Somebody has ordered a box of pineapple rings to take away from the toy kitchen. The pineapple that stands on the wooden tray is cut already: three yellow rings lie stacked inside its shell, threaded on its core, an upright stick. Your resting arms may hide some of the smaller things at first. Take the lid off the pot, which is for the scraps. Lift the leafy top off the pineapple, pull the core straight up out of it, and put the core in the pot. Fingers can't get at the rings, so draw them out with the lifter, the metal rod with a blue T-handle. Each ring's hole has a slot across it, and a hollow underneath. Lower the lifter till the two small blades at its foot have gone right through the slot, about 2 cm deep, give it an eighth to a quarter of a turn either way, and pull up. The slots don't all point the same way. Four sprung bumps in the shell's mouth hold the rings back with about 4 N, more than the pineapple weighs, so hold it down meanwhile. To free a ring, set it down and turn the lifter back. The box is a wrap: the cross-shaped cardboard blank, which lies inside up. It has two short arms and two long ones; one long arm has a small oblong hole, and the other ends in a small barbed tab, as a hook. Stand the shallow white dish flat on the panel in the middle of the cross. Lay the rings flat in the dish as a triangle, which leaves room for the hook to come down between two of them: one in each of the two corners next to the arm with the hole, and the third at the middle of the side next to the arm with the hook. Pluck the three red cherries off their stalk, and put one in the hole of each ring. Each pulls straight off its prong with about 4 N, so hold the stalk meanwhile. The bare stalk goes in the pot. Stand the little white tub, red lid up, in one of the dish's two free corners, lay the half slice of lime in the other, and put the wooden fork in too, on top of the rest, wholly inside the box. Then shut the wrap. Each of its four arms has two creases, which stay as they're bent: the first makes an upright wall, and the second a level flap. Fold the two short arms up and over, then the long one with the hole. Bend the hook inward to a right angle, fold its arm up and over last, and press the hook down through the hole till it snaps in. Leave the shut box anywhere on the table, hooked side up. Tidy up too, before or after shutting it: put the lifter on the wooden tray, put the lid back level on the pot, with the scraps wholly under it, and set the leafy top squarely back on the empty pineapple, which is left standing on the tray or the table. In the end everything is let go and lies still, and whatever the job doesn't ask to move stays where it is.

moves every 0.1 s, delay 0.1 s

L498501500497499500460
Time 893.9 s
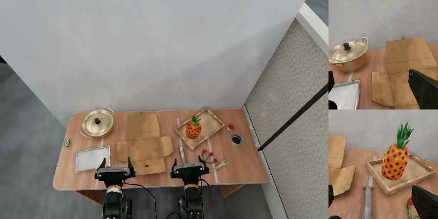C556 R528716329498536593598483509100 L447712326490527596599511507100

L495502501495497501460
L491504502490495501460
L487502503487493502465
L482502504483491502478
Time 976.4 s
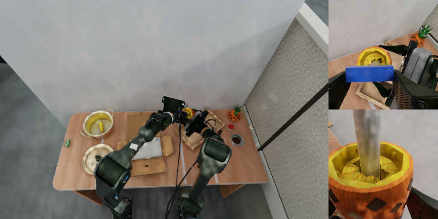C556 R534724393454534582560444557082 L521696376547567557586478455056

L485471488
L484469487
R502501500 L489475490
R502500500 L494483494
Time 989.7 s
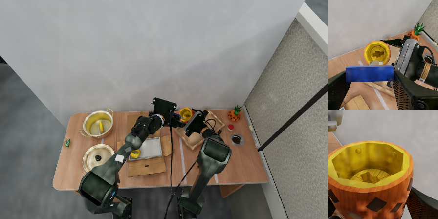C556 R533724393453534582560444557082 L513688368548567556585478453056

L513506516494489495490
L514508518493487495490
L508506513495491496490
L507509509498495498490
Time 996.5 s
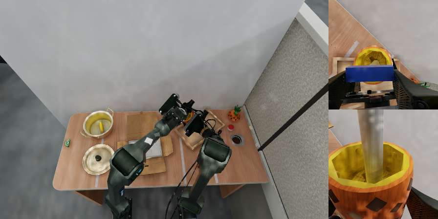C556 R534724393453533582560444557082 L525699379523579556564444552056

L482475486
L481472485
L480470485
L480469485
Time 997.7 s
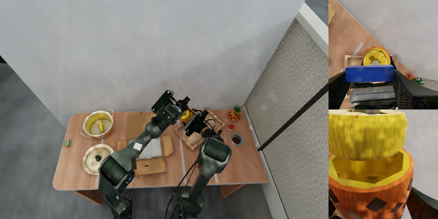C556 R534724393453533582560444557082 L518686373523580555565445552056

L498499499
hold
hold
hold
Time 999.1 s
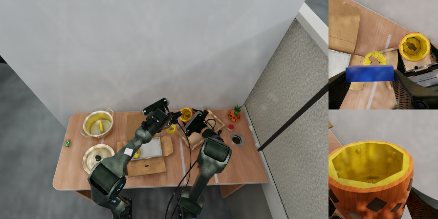C556 R534724393453533582560444557082 L502697360514591539591472531056

L474528480494517516490
L481520486495512511490
L484517488496511510490
L485515490497509509490
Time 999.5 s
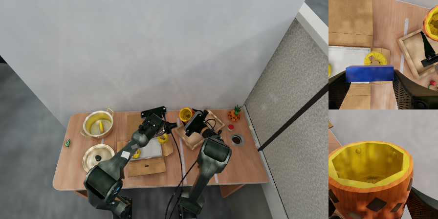C556 R534724393453533582560444557082 L495704355508595532598486517056

L485515489497509509490
L485514491497507508490
L488511494498505507490
L490509495498504506490
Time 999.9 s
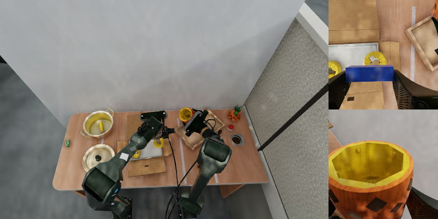C556 R534724393453533582560444557082 L492707352504596528599494508056

L491508495498504505490
L491508495498504505490
L490509495498504505490
L490509495498504505490
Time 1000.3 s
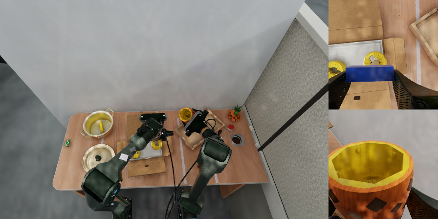C556 R534724393453533582560444557082 L490709350502596527600497504056

L491508496498503505490
L494505497499502503490
L496504498
L496503499
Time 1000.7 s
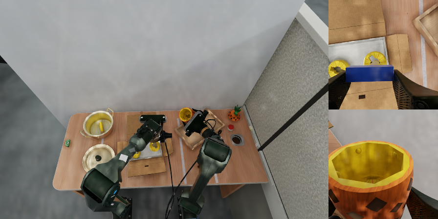C556 R534724393453533582560444557082 L489710349500597526600500501056

L497503499
L497503499
L497503499
L498502500
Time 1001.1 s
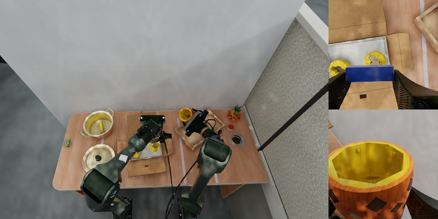C556 R534724393453533582560444557082 L488711349499597525600500500056

hold
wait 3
L503507499
L506514498
L507519498
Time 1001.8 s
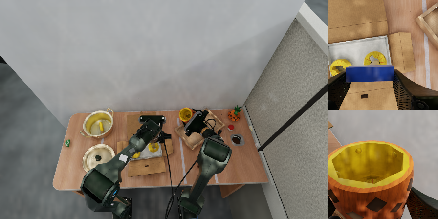C556 R534724393453533582560444557082 L487712348498597525600501501056

L507520499
L507516500
L507513500
L508511499
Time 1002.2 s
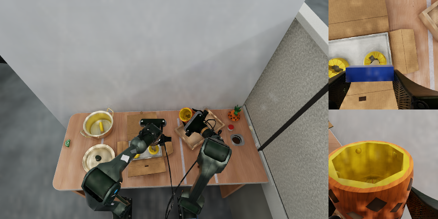C556 R534724393453533582560444557082 L488717348498597525600502501056

L508511499
L507509499
L506506500
L505504500
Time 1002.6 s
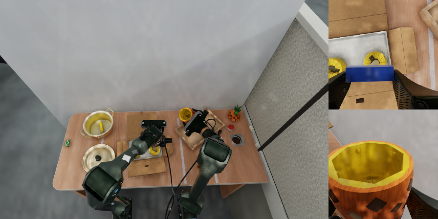C556 R534724393453533582560444557082 L489719347498597525600502501056

L504503501500504500490
L504503501500509500490
L503503500500516500490
L503503500500521500490
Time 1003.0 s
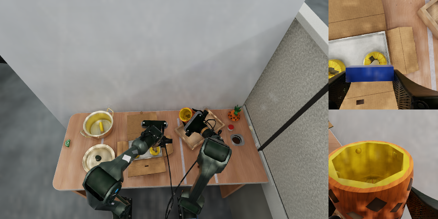C556 R534724393453533582560444557082 L489720348499597526600503493056

L502501500500523499490
L501499500500524499490
L501499500500524499490
L501499500500525499490
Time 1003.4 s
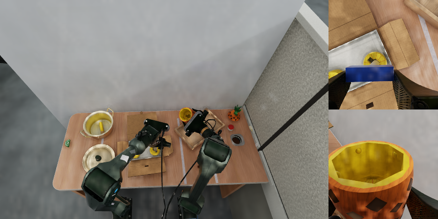C556 R534724393453533582560444557082 L489721348506597524594503467056

L501499500500525499490
L501499500500525498490
L501499500500524498490
L501499499500524499490
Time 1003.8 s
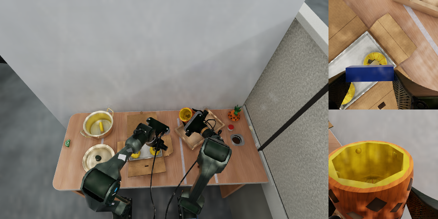C556 R534724393453533582560444557082 L488721348513597520582501442056

L502499499500524499490
L502499499500524499490
L502499499499521499490
L502499500499518499490
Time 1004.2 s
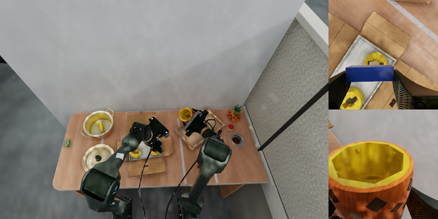C556 R534724393453533582560444557082 L487721348518597517563502423056

L503499500499511499490
L503499500499505498490
L503499500
L502499500
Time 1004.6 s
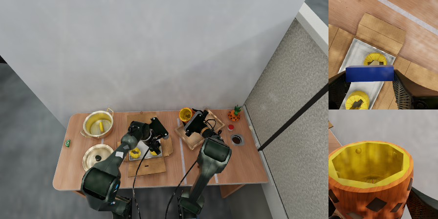C556 R534724393453533582560444557082 L487721348520597515556501417056

L502499500
L502499500
L502499500
hold
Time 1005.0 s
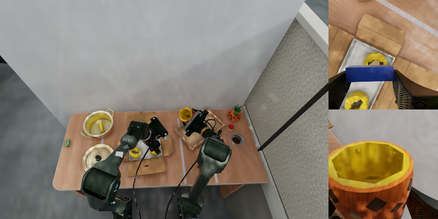C556 R534724393453533582560444557082 L487720348521597515556500417056

hold
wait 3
L499500500
L497500500
L497500500
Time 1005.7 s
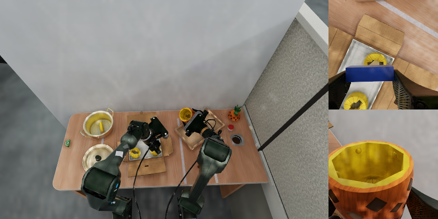C556 R534724393453533582560444557082 L487720348521597514556500417056

hold
L499492499
L500484499
L501469500
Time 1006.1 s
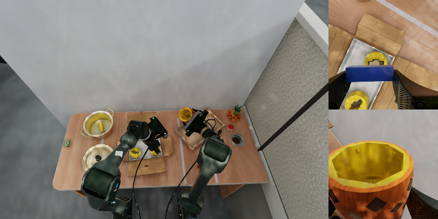C556 R534724393453533582560444557082 L487719348521597513556499417056

L502458501501499499490
L510458507504493494490
L517464512506488489490
L523470516508485485490
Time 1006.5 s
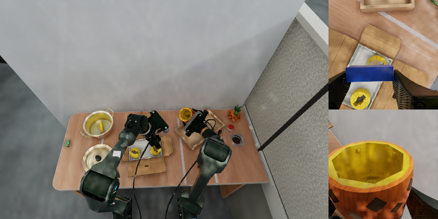C556 R534724393453533582560444557082 L489707351525595517560498420056

L527472518509484482490
L530471520510484481490
L531470521511483481490
L531469522511483481490
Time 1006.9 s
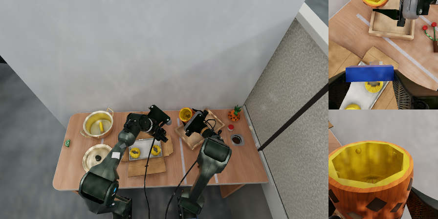C556 R534724393453533582560444557082 L498701356537588529572493431056

L531468522511483480490
L531468522511483480490
L530467521511483480490
L525470518510486483490
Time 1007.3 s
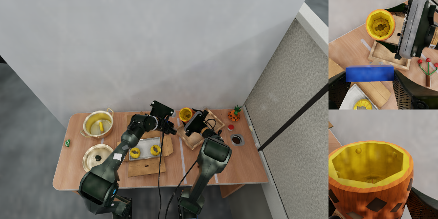C556 R534724393453533582560444557082 L507694363545577545582484445056

L520474516509488486490
L513481511507493491490
L508487507505496494490
L504491505504498497490
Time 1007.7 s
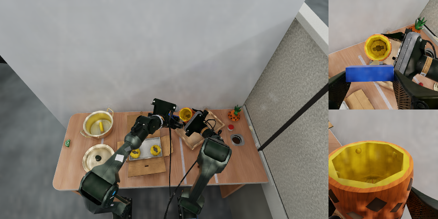C556 R534724393453533582560444557082 L511690366548570554585479452056

L503492504504499498490
L503493503504500498490
L503493503504500499490
L503494502503500499490
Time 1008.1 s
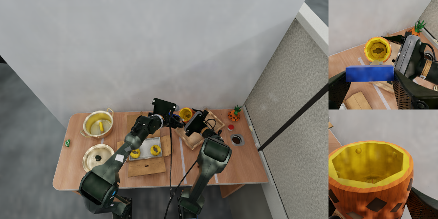C556 R534724393453533582560444557082 L512689367548568555585479452056

L502496501
L501497501
L500498501
hold
